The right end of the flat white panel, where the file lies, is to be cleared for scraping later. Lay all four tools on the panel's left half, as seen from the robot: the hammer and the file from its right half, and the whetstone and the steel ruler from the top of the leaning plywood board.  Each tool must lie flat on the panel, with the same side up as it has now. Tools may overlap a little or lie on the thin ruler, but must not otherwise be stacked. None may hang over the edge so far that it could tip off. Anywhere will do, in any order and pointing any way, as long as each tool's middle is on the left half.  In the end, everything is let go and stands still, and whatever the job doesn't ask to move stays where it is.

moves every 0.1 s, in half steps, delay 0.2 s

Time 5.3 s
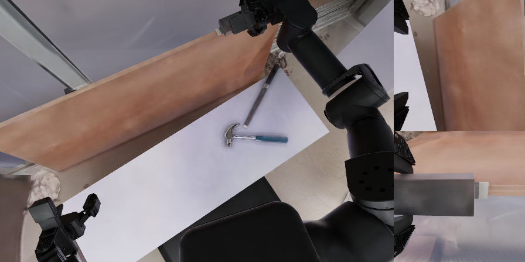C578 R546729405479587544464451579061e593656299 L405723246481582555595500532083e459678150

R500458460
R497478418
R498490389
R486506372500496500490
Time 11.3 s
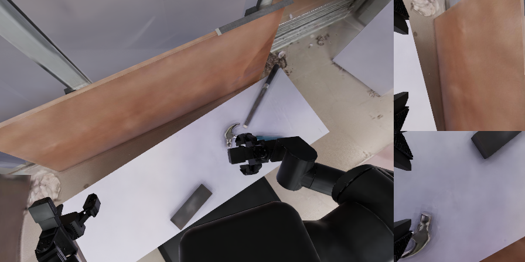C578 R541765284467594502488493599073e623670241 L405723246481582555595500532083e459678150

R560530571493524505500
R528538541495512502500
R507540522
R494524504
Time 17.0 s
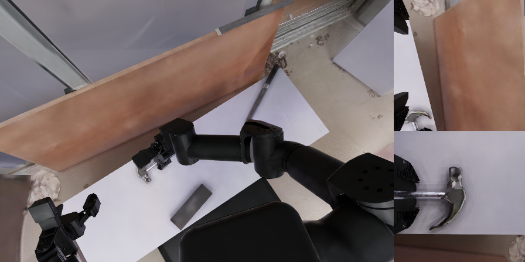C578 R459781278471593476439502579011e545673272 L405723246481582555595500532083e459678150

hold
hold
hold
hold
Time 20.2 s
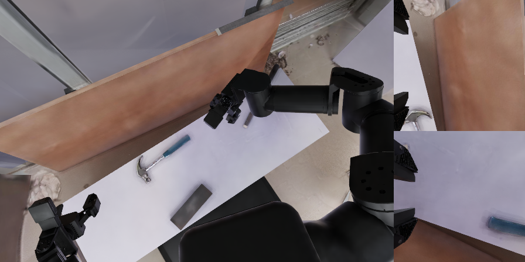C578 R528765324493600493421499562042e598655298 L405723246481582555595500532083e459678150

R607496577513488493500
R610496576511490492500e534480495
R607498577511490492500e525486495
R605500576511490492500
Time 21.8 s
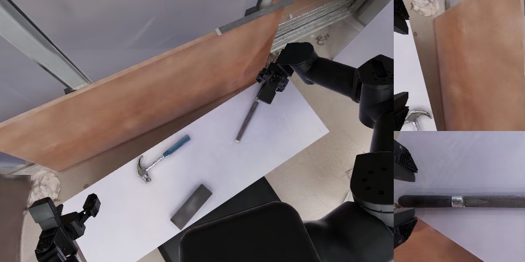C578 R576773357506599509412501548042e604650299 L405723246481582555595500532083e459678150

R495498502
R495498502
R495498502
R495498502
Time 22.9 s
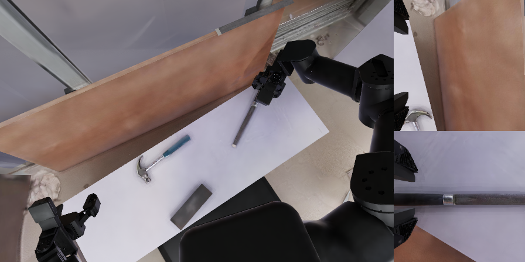C578 R569772348498600495412501548042e604650299 L405723246481582555595500532083e459678150

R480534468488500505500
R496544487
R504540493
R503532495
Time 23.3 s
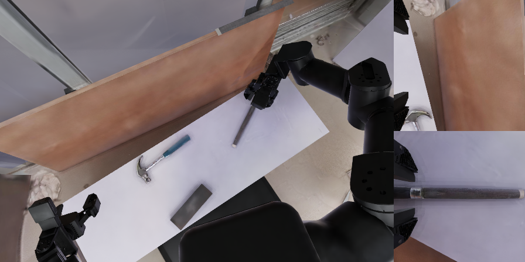C578 R562776339492598484412500547042e599654298 L405723246481582555595500532083e459678150

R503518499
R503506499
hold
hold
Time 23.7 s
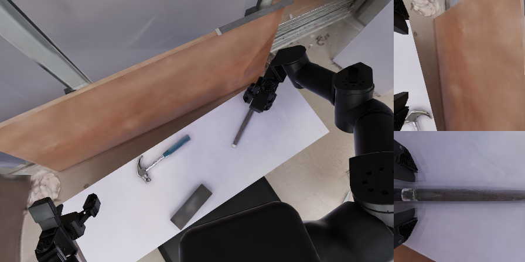C578 R562781338492598484412501547042e593657298 L405723246481582555595500532083e459678150

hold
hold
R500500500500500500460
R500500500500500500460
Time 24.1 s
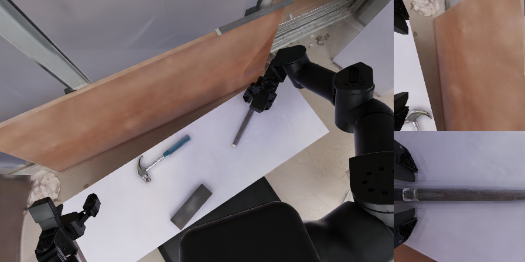C578 R562781338492598484412500547042e593657298 L405723246481582555595500532083e459678150

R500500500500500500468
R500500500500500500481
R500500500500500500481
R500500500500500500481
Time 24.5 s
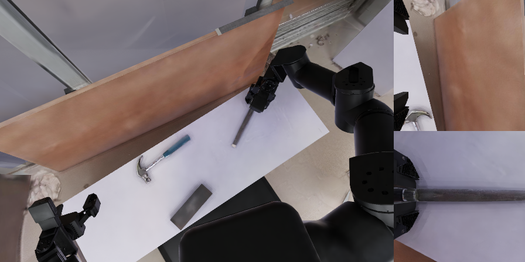C578 R562781338492598484412500547021e594657298 L405723246481582555595500532083e459678150

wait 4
R500476500
R500452500
R476430486501502503490
R449420468501504503490
R413446438498506504490
R389476419498508504490
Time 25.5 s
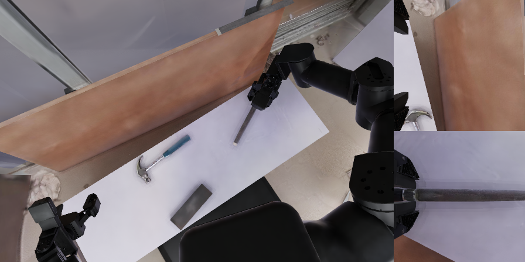C578 R562771337493599485413502550021e604652298 L405723246481582555595500532083e459678150

R382492405498508504490
R386494406498510504490e484542478
R388496412499512502490e472552475
R386496411498512504490
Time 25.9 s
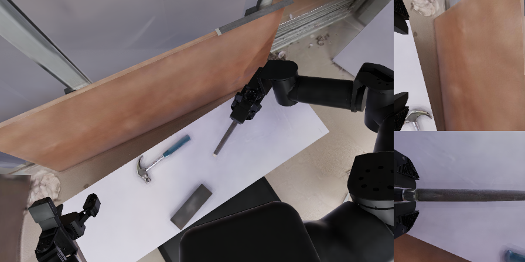C578 R542766322492599486417501556021e607652296 L405723246481582555595500532083e459678150

R388494412498512504490
R391496414499512502490
R392498412499510502490
R392496412499510502490
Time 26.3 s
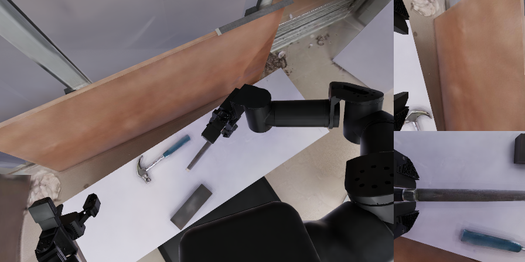C578 R520766305490599487423501564021e598663291 L405723246481582555595500532083e459678150

R394496413500512500490e415552455
R394498413500512500490e409548449
R405510418497514501490
R416520431498514499490
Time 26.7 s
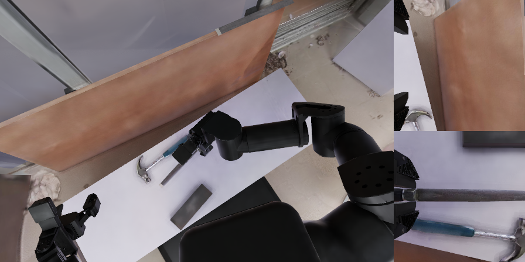C578 R498765288488599488429500570021e582672284 L405723246481582555595500532083e459678150

R443542453500508500490
R464558469
R492560489
R498550495
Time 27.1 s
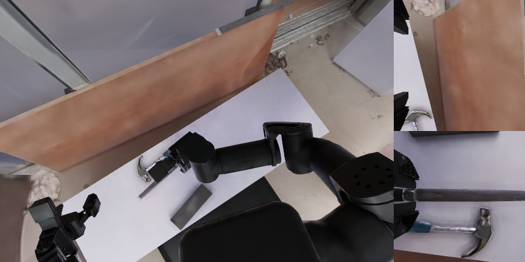C578 R482770275486598489434499575021e566678275 L405723246481582555595500532083e459678150

R499536502
R500526500
R497512501
hold
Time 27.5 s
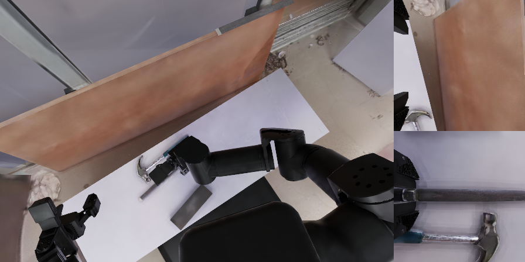C578 R481780274487598489434500575021e562679271 L405723246481582555595500532083e459678150

hold
hold
R498498499498500499517
R500498500498500499517
R500498500500500500514
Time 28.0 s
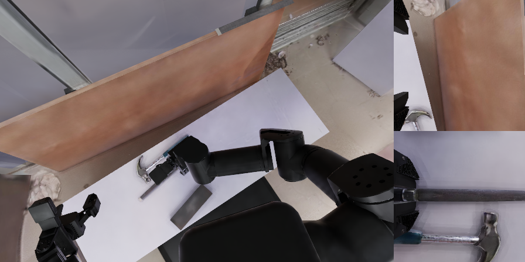C578 R481781274487598488434500575021e562679270 L405723246481582555595500532083e459678150

R500498500500500500507
R500474500
R499450502
R503426520504502502500
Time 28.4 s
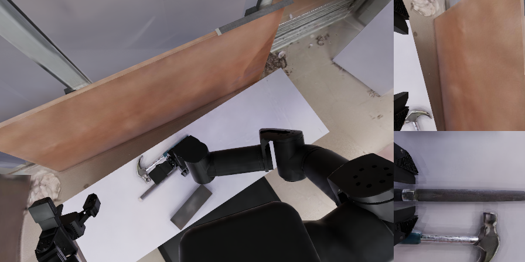C578 R481780274487598488434501575035e562679271 L405723246481582555595500532083e459678150

R513410536
R533420568507504504500e548472560
R543432596512508504500e555468559
R554444610513510500500
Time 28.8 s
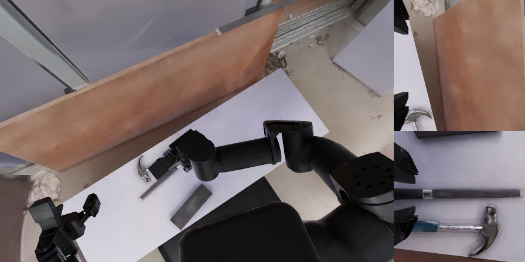C578 R485766279487599489436500577036e568677277 L405723246481582555595500532083e459678150

R551446607511508501500
R554446610510508503500
R556446611510510503500
R555446608511510501500
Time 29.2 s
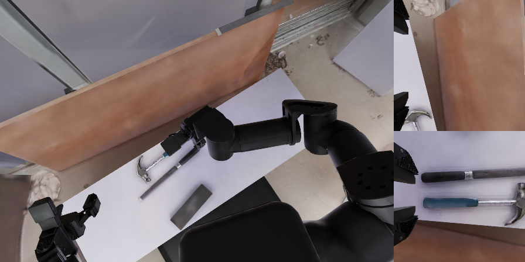C578 R496755301487599498441493580036e580670288 L405723246481582555595500532083e459678150

R555448608511508501500
R554448610511508501500
R558448612513510502500e545470514
R556446611513510502500e542472510
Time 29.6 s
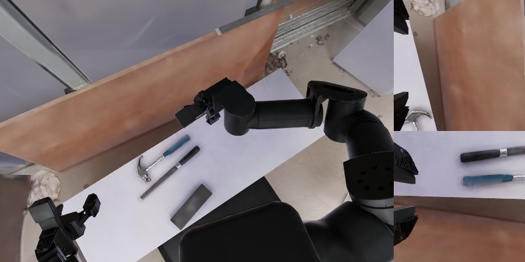C578 R508745323486599506446487583036e591663294 L405723246481582555595500532083e459678150

R559450609511510501500
R560452611509510500500
R560450616511512501500
R561452618513512502500
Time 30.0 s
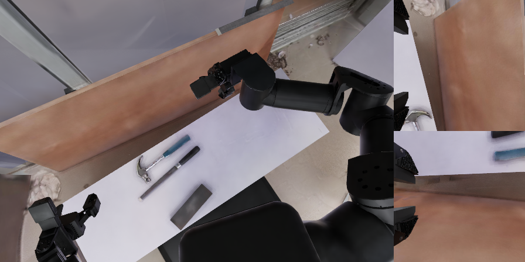C578 R520735345486598515451480585036e599656297 L405723246481582555595500532083e459678150

R564456617512510499500
R566462618509510500500
R566466618509508500500
R567472619504506500500
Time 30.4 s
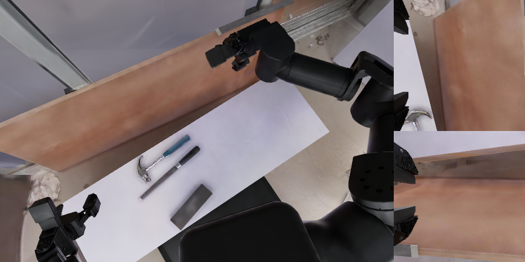C578 R532726368487597523457474587036e602649300 L405723246481582555595500532083e459678150

R567478617e469484520
R560482607e460488522
R554490588
R541494565
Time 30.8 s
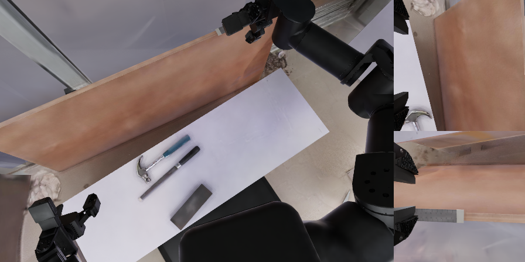C578 R544721391487596526459471587036e599645304 L405723246481582555595500532083e459678150

R533496550
R516500526
R507498508
hold
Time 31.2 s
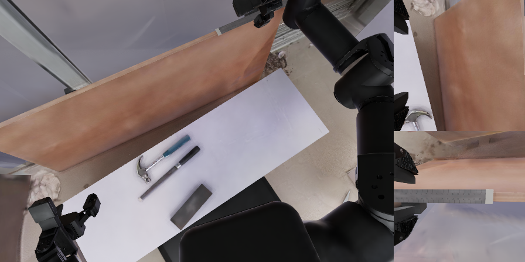C578 R551720403487596526460471587036e591642308 L405723246481582555595500532083e459678150

hold
hold
hold
R500518504
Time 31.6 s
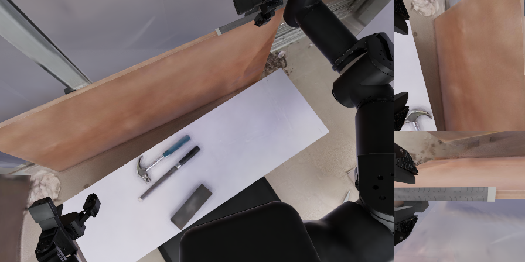C578 R552720404487596526460471587036e589642308 L405723246481582555595500532083e459678150

R496530507
R497528505
R499520506
R501516507
R497516505
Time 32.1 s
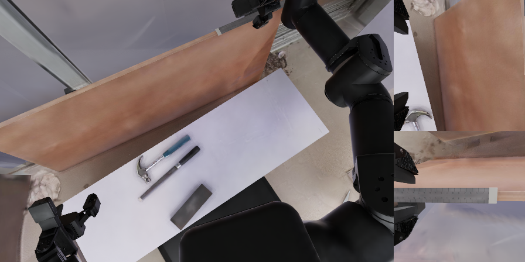C578 R551725405487596525460472587036e585642309 L405723246481582555595500532083e459678150

R500508504
R500508504
R499510506
R498512504
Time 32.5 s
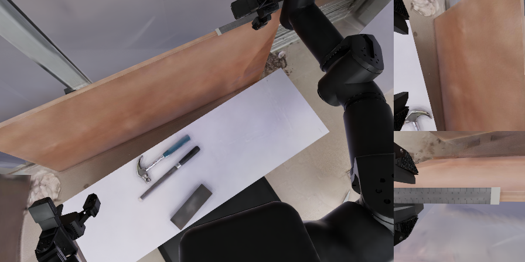C578 R551728406488596525460472587036e581642310 L405723246481582555595500532083e459678150

R500510504e477496502
R500506504
Re498502499
Re510504498
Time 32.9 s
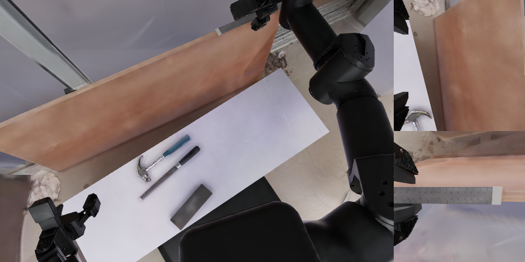C578 R551730406487596525460472587036e576641310 L405723246481582555595500532083e459678150

Re513506497
R504498502e513508497
Re513508497
hold
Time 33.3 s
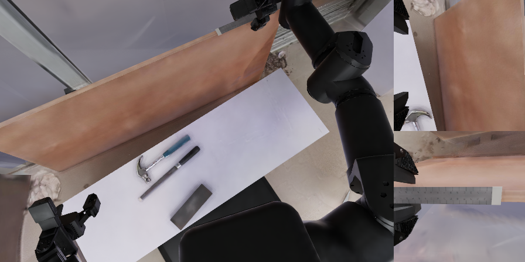C578 R551730406488596525460472587036e574640311 L405723246481582555595500532083e459678150

hold
hold
R499500502502500501465
R499500502500500500465
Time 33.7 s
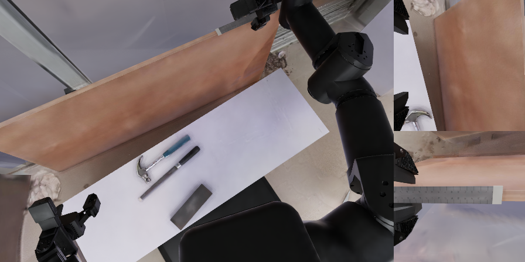C578 R551730406488596526460472587036e575640311 L405723246481582555595500532083e459678150

R500500500500500500474
R500500500500500500476
R500500500500500500476
R500500500500500500476
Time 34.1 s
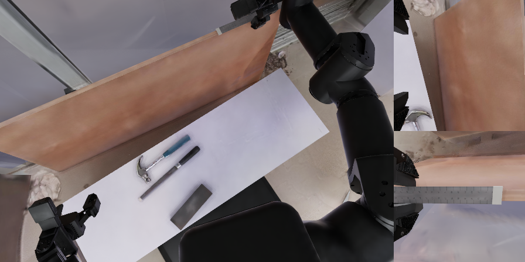C578 R551730406488596526460472587026e577641310 L405723246481582555595500532083e459678150

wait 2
R502482496
R505462491
R500462469
R490472448
R484492407
R480500380
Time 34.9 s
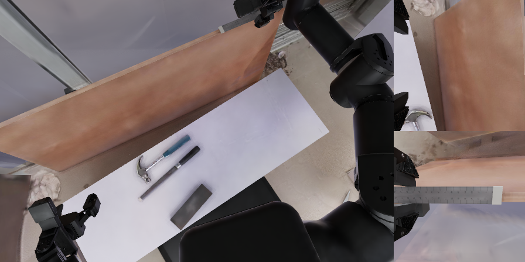C578 R553724403489596526461472588026e591642307 L405723246481582555595500532083e459678150

R464518363498492499490
R450526365496488498490
R438534370494488499490
R438536379495488497490
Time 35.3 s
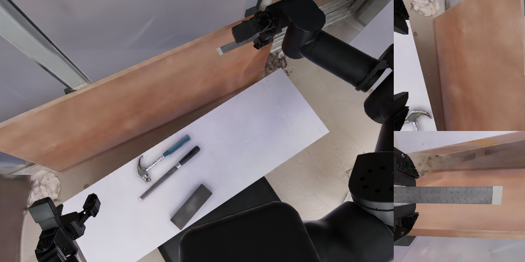C578 R550725380489596525460472587026e608645299 L405723246481582555595500532083e459678150

R434540377495488497490e495542475
R433542376495488497490e487548473
R434542374494488499490
R436540378494488499490
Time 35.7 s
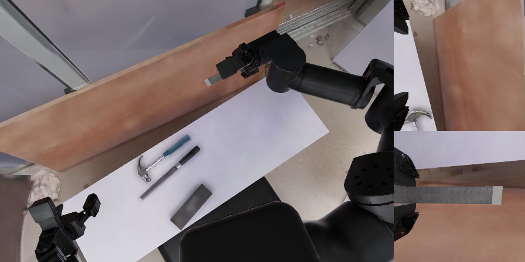C578 R538732356489597522453476585026e610651295 L405723246481582555595500532083e459678150

R434540377493488496490
R434540377493488496490
R434540379493488496490
R437540381495488497490
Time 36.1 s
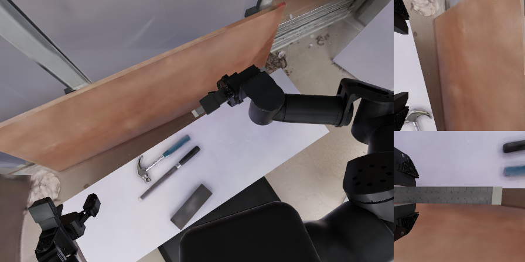C578 R525740332490598518446480582026e604660290 L405723246481582555595500532083e459678150

R437540381495488497490e446550466
R439540377493490496490e441550461
R441544378493490496490
R443544382494490495490
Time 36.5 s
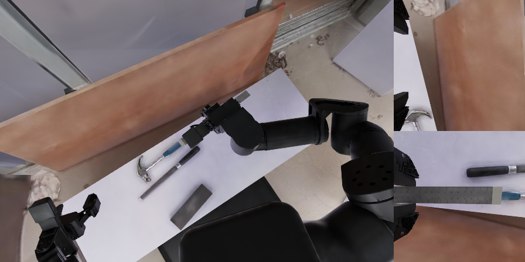C578 R511747309490599514440483578026e593669285 L405723246481582555595500532083e459678150

R443544382494490495490
R442542383496488496490
R443542386496488496490
R445544383494490495490
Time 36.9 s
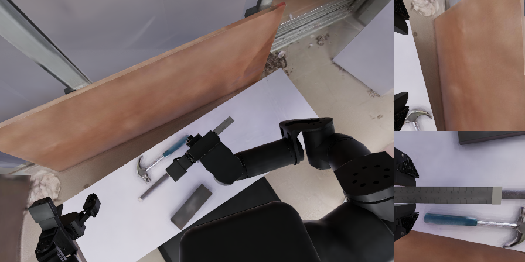C578 R499755284492599509434488574026e579677276 L405723246481582555595500532083e459678150

R450548399496490496490
R459554412497490496490
R474564440497494496490
R485572459
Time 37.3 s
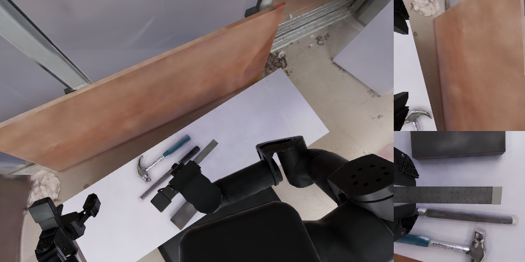C578 R487764262493600506428491569026e565682265 L405723246481582555595500532083e459678150

R496564485
R504552493
R504538502
R504528502
